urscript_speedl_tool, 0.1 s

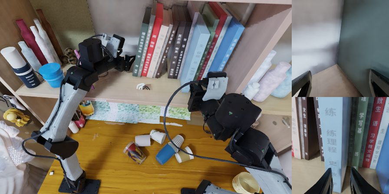R 175 329 362, -15 1 99, 99 -1 15, 26. L -80 340 569, 57 14 81, 81 4 -58, 78. Camera 868, 1 74 68, 100 -1 0

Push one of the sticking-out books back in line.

speedl(in_tool([0.000, 0.000, 0.000, 0.00, 0.00, 0.00]), a=5) # right
rq_move(188) # right
speedl(in_tool([0.003, -0.007, -0.001, -0.15, -0.01, 0.01]), a=5) # left
rq_move(163) # left
